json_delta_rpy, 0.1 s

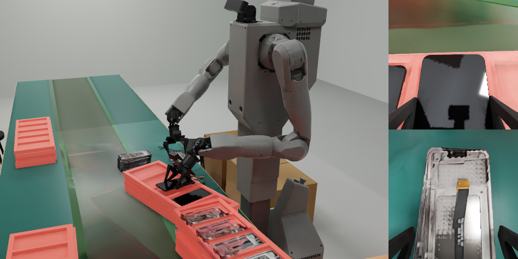R 348 -277 49, 6 58 -81, 99 -14 -2, 89. L 513 184 118, 74 30 -60, 35 -94 -4, 77. Camera 951 1707 943, -31 -89 -34, -94 33 0

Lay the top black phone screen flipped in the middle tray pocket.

{"right": {"position": {"x": 0.0, "y": 0.7, "z": -1.5}, "grip": 1.00}, "left": {"grip": 0.72}}
